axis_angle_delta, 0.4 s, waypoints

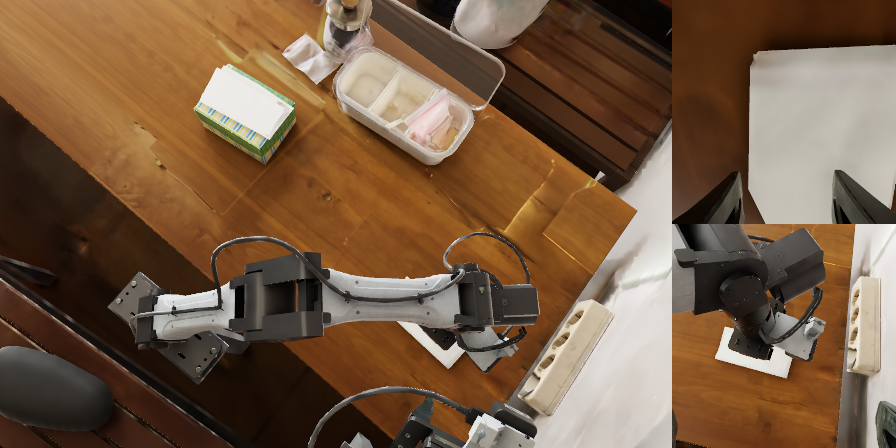R 169 -197 319, 69 15 -71, 20 -98 -1, 98. L 304 -142 30, 4 -7 -100, -99 14 -5, 45. Camera 125 -40 972, 20 15 -97, 61 -79 0

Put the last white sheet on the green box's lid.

right position: 0.0 0.0 0.0
left position: 0.5 -0.1 -1.4; rotation: 0.04 -0.95 0.32 1.0; gripper: 4.6
